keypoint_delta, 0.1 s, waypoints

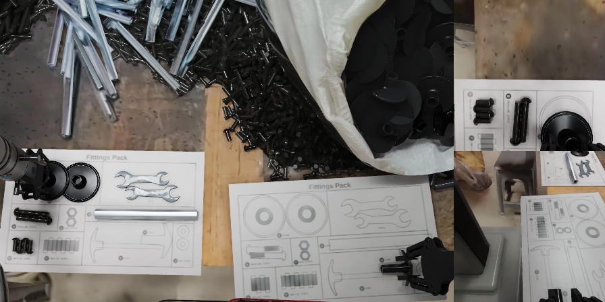R 298 953 31, -57 82 -2, -5 0 100, 24. L -330 1007 189, 7 100 0, 1 0 100, 31. Camera 1034, 0 97 24, 100 0 0

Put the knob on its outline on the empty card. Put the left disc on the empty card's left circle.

R500500500500500505500500496 L500500501500500504499500495
